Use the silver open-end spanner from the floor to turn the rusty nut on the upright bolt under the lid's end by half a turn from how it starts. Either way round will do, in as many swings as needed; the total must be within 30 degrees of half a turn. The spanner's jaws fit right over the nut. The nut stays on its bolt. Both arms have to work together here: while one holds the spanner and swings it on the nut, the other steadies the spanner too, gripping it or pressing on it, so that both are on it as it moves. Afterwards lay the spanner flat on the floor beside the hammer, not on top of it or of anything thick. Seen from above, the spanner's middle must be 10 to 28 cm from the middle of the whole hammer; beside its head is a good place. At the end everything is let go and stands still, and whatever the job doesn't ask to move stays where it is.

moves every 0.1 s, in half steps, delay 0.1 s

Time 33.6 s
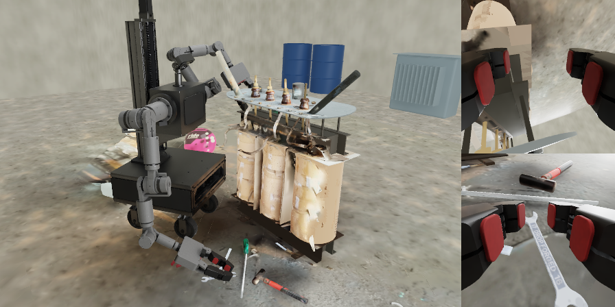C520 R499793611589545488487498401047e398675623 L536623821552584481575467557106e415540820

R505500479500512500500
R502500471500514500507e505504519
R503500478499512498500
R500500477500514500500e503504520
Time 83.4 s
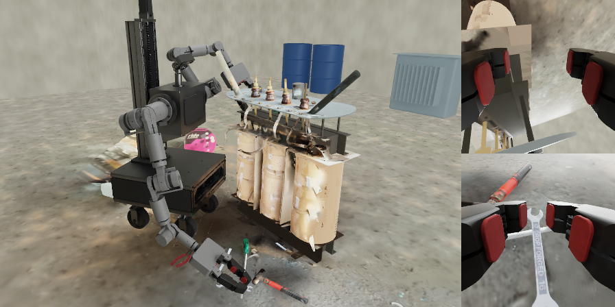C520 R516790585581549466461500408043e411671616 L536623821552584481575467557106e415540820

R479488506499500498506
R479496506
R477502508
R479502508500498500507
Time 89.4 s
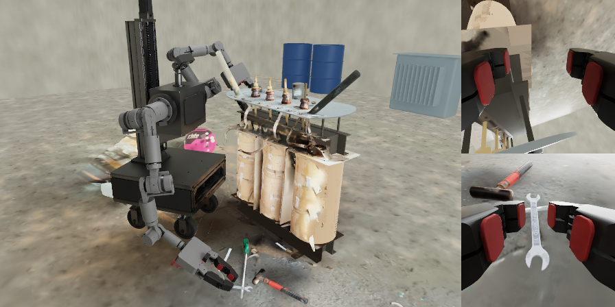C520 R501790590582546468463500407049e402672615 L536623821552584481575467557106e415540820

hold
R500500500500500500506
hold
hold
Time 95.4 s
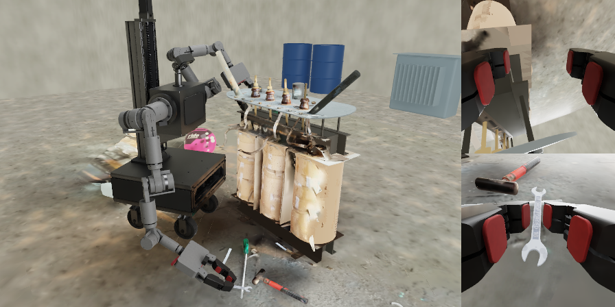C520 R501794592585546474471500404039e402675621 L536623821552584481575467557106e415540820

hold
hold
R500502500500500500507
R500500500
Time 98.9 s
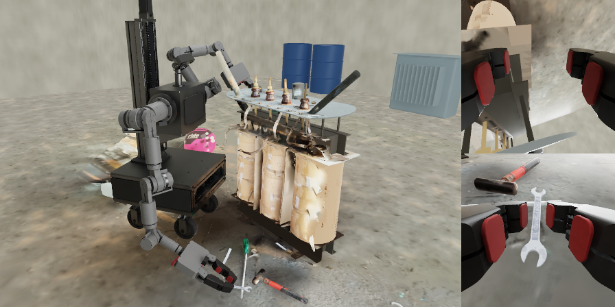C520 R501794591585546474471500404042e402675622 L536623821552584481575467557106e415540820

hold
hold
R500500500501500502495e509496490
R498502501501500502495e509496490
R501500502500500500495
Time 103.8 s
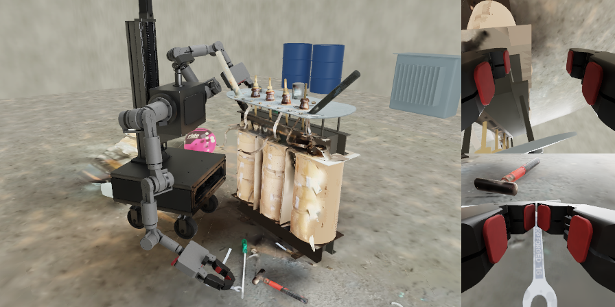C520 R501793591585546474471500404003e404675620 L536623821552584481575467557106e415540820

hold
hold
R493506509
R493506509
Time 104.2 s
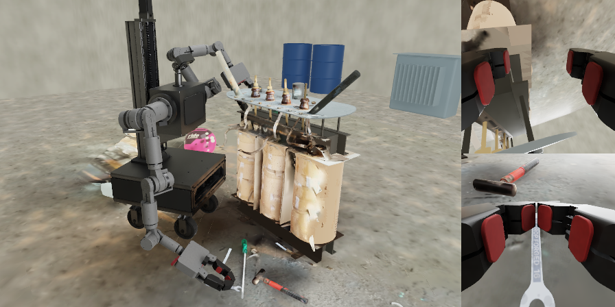C520 R501793591585546474471500404003e405675620 L536623821552584481575467557106e415540820

hold
hold
R496504506
hold
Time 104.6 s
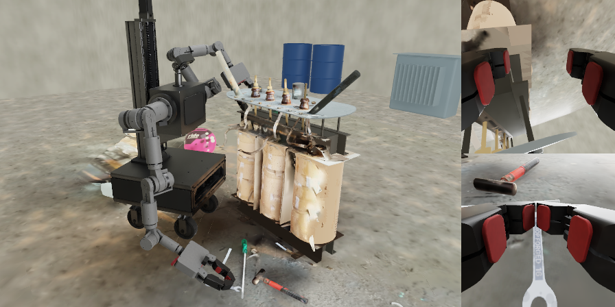C520 R501794591585546474471500404003e404675620 L536623821552584481575467557106e415540820

Re491500503
R496504506e489500506
R498500507
hold
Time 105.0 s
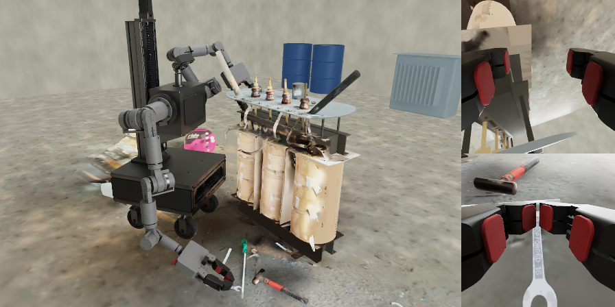C520 R500794591585546474470500404003e404674620 L536623821552584481575467557106e415540820

hold
hold
hold
hold
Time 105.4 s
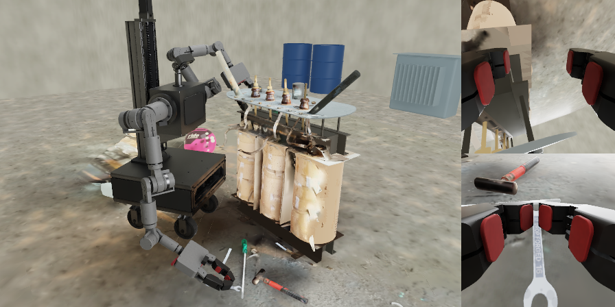C520 R500794591585547474471500404003e404674618 L536623821552584481575467557106e415540820

hold
R502474499500500500496e532474448
R504448501e548454416
R513434495
R518432498
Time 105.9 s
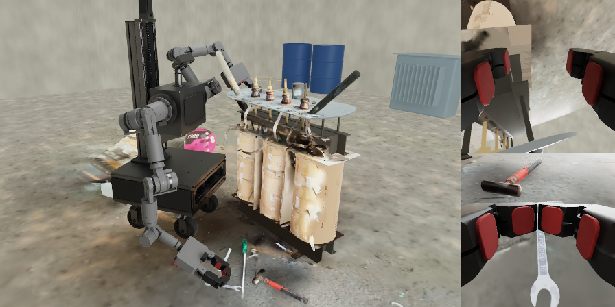C520 R499789593584548475471500404001e409669610 L536623821552584481575467557106e415540820

R515436501
R518436502
R515438499
R513438502
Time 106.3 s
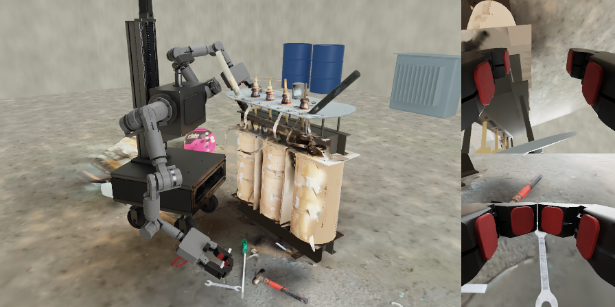C520 R502776595584548475471500404001e416660599 L536623821552584481575467557106e415540820

R510462498
R505486496
hold
hold
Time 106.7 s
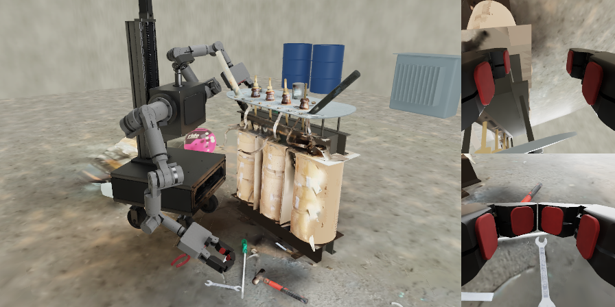C520 R504769594585547474471500404001e418656595 L536623821552584481575467557106e415540820

hold
R503510497500500500540
R502524495501498502540
R502528495501496502540
R502526493501498502508
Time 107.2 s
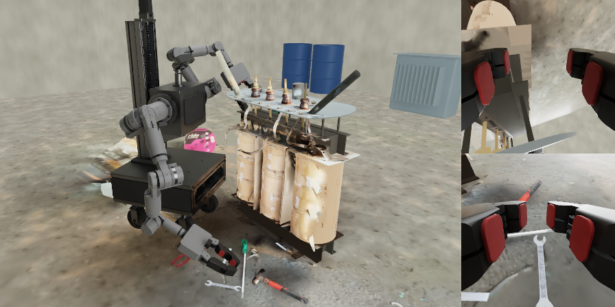C520 R504772593584548475471500404044e418657596 L536623821552584481575467557106e415540820

R502528495501498502509
R502528495
R502526495500496500506
R503524497
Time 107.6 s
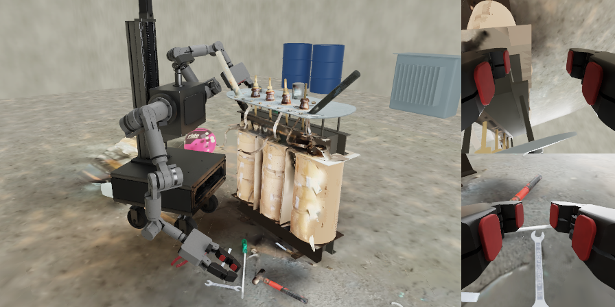C520 R505778591584548476473500404054e417659598 L536623821552584481575467557106e415540820

R501522496
R499518498503498501500
R502516499
R502516499
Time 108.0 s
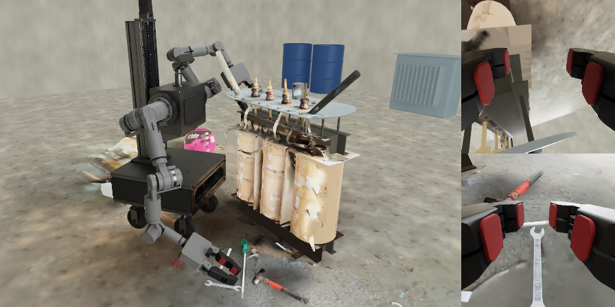C520 R506782591585549478475500403049e415662601 L536623821552584481575467557106e415540820

R502516499
R500514500
R500512500
R500510500
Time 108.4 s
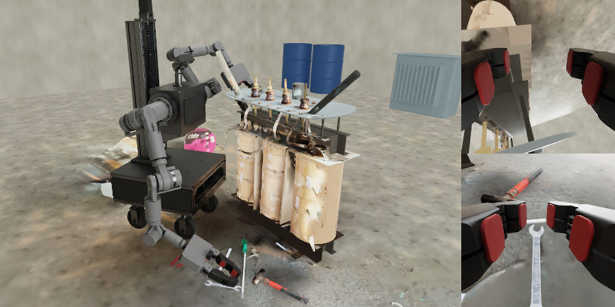C520 R506785590585549478475500403048e414664603 L536623821552584481575467557106e415540820

R502508499
R503508501
R501508502
R501508502500498500505
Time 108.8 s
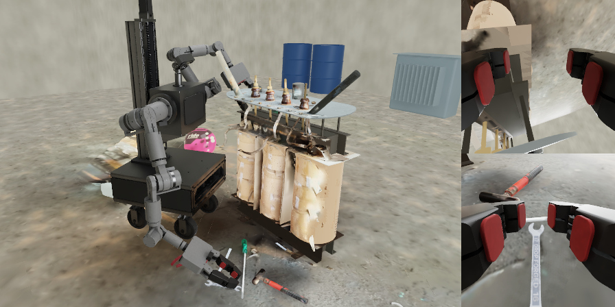C520 R506786590585549478475500403051e414665605 L536623821552584481575467557106e415540820

R501506502
R500506500
R500506500500500500507
R500506500
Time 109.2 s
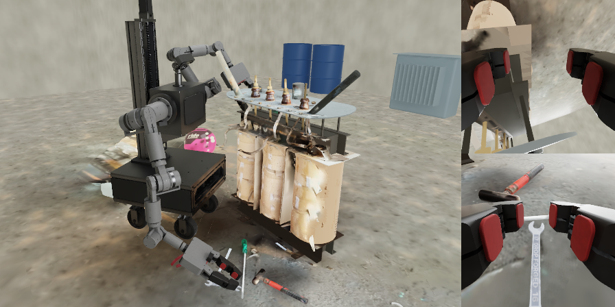C520 R506788590585549479475500403052e413666606 L536623821552584481575467557106e415540820

R501506502
R501504502500500500507
R501504502
R502504499
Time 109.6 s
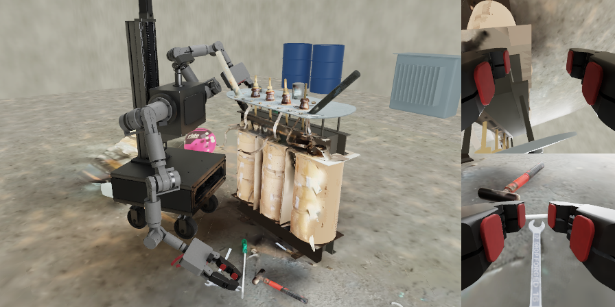C520 R506789590585549479475500403047e412667608 L536623821552584481575467557106e415540820

R500506500500500500508
R500506500
R501506502
R503504501500500500509
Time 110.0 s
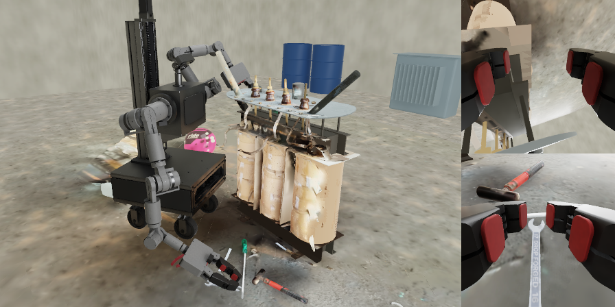C520 R507790590585549479475500403048e412668609 L536623821552584481575467557106e415540820

hold
hold
R500500500500500500508
hold
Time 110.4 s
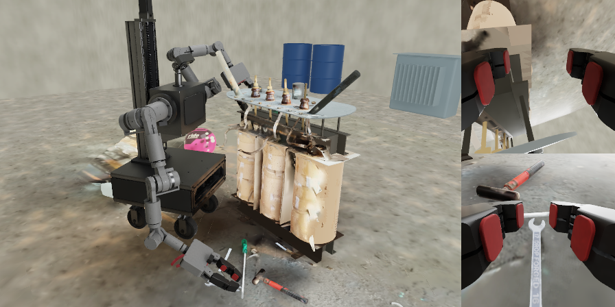C520 R507790590585549479476500403054e411669610 L536623821552584481575467557106e415540820

hold
R500500500500500500507
hold
hold
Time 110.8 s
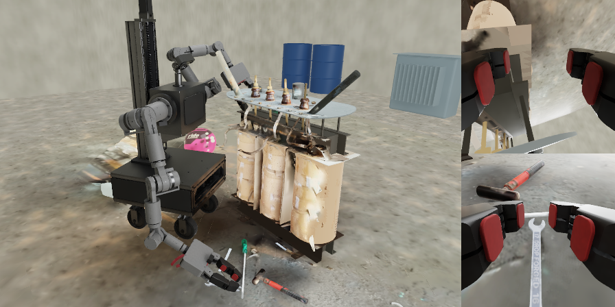C520 R507790590585549479476500403048e411669610 L536623821552584481575467557106e415540820

R500500500500500500507
hold
hold
R500500500500500500505
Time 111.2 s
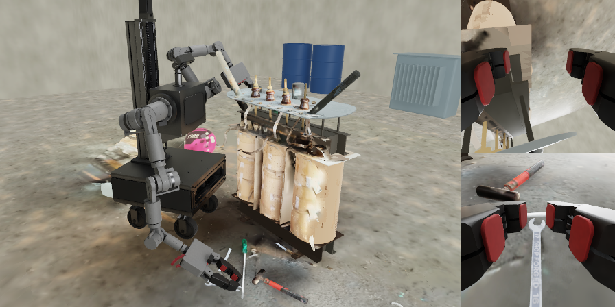C520 R507790590585549479476500403048e411669610 L536623821552584481575467557106e415540820

hold
hold
R500500500500500500505
hold
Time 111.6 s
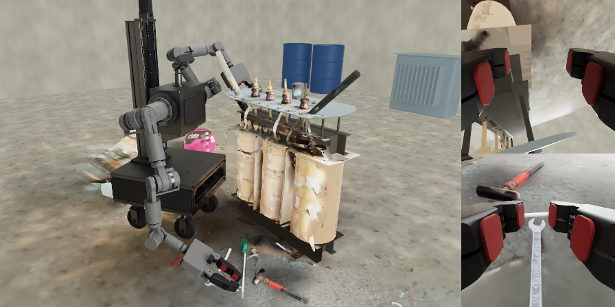C520 R507790590585549479476500403053e411669610 L536623821552584481575467557106e415540820

hold
R500500500500500500505
hold
hold
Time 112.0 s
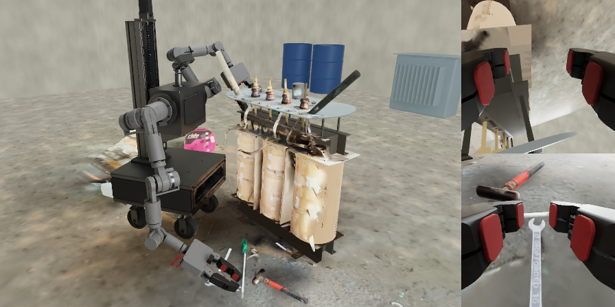C520 R507790590585549479476500403050e411669610 L536623821552584481575467557106e415540820

hold
hold
hold
hold
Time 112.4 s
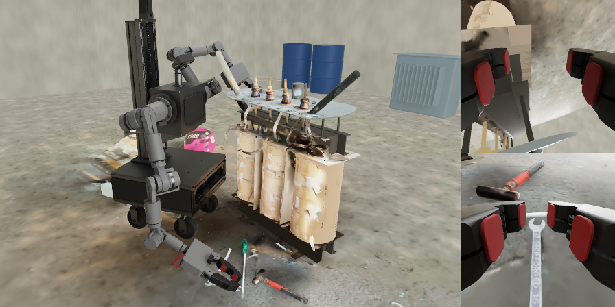C520 R507790590585549479476500403048e411669610 L536623821552584481575467557106e415540820

R498500501500500500505
hold
hold
R500500500500500500506
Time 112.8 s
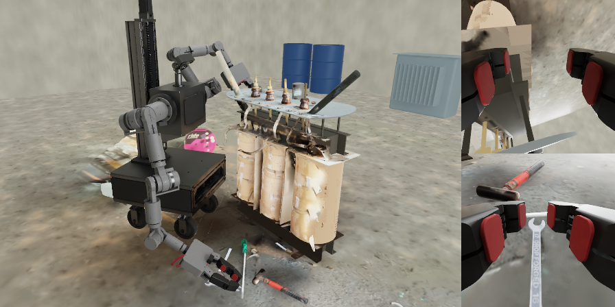C520 R507790590585549479475500403050e411669610 L536623821552584481575467557106e415540820

hold
hold
R500500500500500500507
hold
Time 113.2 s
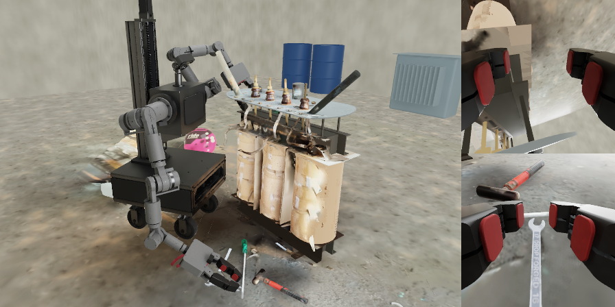C520 R507790590585549479475500403052e411669610 L536623821552584481575467557106e415540820

hold
R500500500500500500508
hold
hold
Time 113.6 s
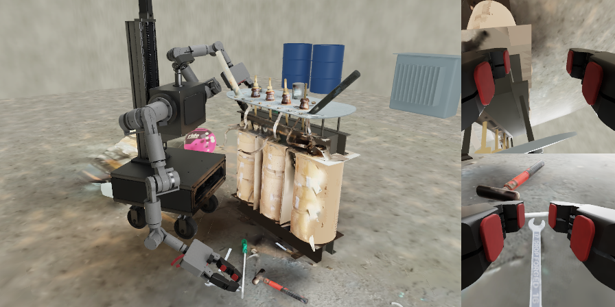C520 R507790590585549479475500403048e411669610 L536623821552584481575467557106e415540820

R500500500500500500508
hold
hold
R500500500500500500509
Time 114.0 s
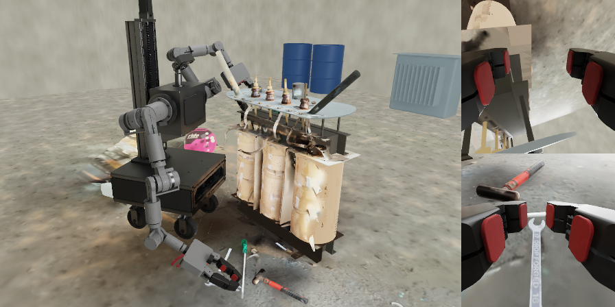C520 R507790590585549479475500403048e411669610 L536623821552584481575467557106e415540820

hold
hold
R500500500500500500507
hold
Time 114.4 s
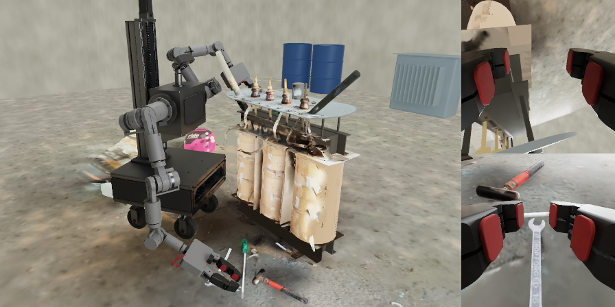C520 R507790590585549479476500403054e411669610 L536623821552584481575467557106e415540820

hold
R500500500500500500506
hold
hold
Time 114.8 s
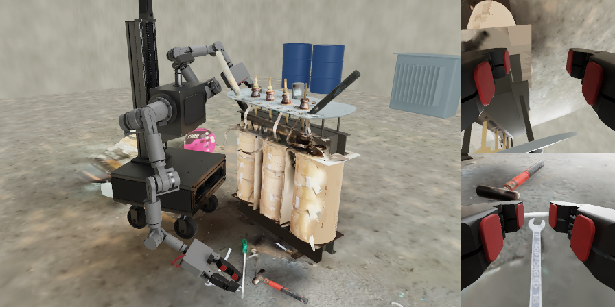C520 R507790590585549479476500403049e411669610 L536623821552584481575467557106e415540820

R500500500500500500505
hold
hold
R500500500500500500505
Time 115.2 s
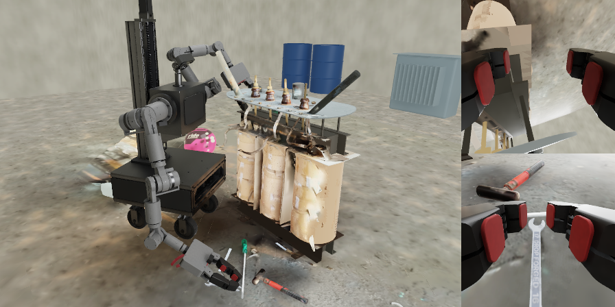C520 R507790590585549479475500403049e411669610 L536623821552584481575467557106e415540820

hold
hold
hold
hold
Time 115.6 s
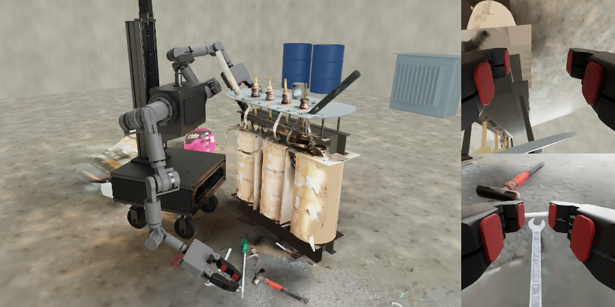C520 R507790590585549479475500403053e411669610 L536623821552584481575467557106e415540820

hold
hold
hold
hold
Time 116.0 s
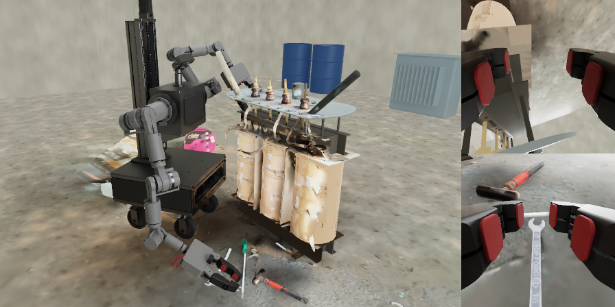C520 R507790590585549479475500403051e411669610 L536623821552584481575467557106e415540820

hold
R500504500500504500500
R500506500499506498500
R501506502501506497500
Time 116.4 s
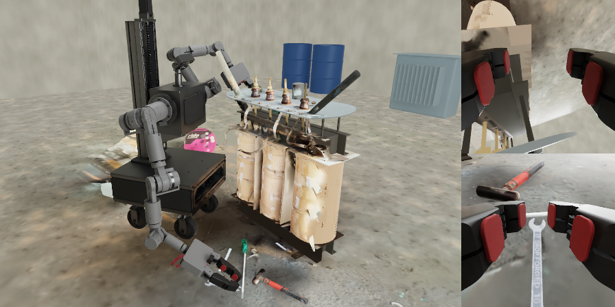C520 R507791590585548478474500403048e411669611 L536623821552584481575467557106e415540820

R499506503501504497506
R499504503
R497506503
R500506500500502500507
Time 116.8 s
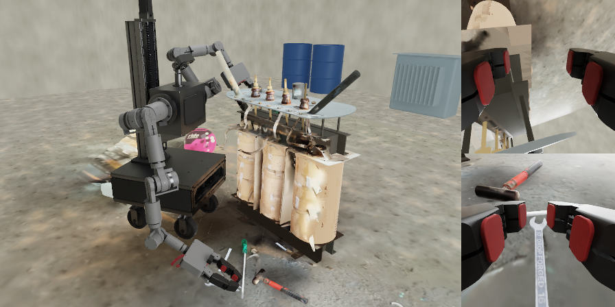C520 R507792591585547476472500404050e409672615 L536623821552584481575467557106e415540820

R500506500
R499506503
R498504501500500500507
R501504502
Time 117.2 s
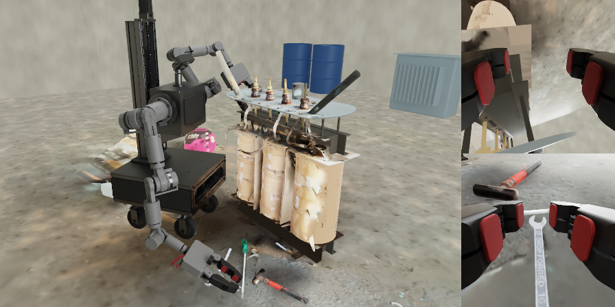C520 R507792590585547475471500404052e408673617 L536623821552584481575467557106e415540820

R498506501
R497506503501500502507
R497506503e504498494
hold
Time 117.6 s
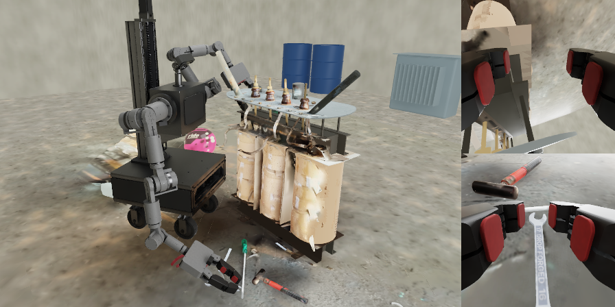C520 R506794591584548475471500404050e407673618 L536623821552584481575467557106e415540820

R501500497500500500505
hold
hold
R500500500500500500507
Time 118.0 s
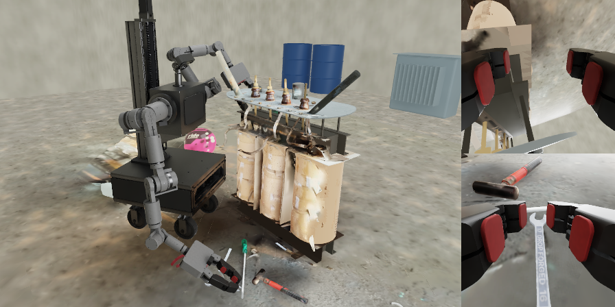C520 R507794591584548475472500404049e408673618 L536623821552584481575467557106e415540820

hold
hold
R501500502500500500507
hold
